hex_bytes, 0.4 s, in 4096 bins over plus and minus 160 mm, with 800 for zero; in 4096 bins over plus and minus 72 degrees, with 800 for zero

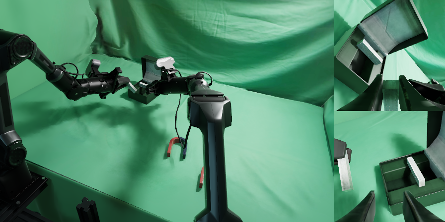R -51 562 909, -67 43 60, 72 18 67, 27. L -155 545 918, 71 27 66, 51 -84 -20, 15. Camera 655, 0 60 80, 100 -1 0

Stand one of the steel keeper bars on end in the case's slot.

7CD88C8357D17F6804B7284C8479A88BA873BDBFFF
